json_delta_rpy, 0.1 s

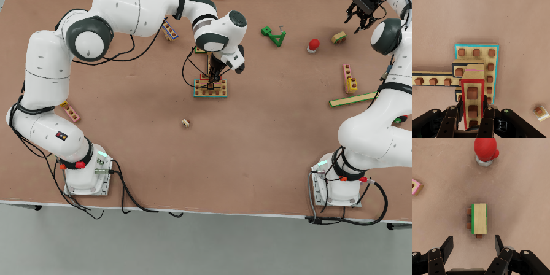R 714 -669 76, -14 22 -97, 85 52 -1, 71. L 374 14 105, -2 24 -97, -100 -5 0, 32. Camera -307 -3 1138, 36 2 -93, 5 -100 -1

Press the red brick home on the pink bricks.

{"left": {"position": {"x": 0.2, "y": 0.5, "z": -0.2}, "grip": 0.62}}
